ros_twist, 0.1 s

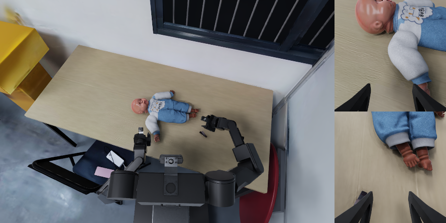R 485 -223 94, 41 55 -73, 91 -30 29, 47. L 384 183 123, 83 0 -56, 2 -100 2, 55. Camera -131 -4 1321, 50 3 -87, 2 -100 -2

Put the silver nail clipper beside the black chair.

right_twist: {linear: {x: -0.141, y: -0.072, z: -0.018}, angular: {x: 0.31, y: 0.52, z: -0.96}}
right_gripper: {position: 0.047}
left_twist: {linear: {x: 0.050, y: 0.233, z: 0.091}, angular: {x: 0.04, y: -0.21, z: -0.07}}
left_gripper: {position: 0.055}
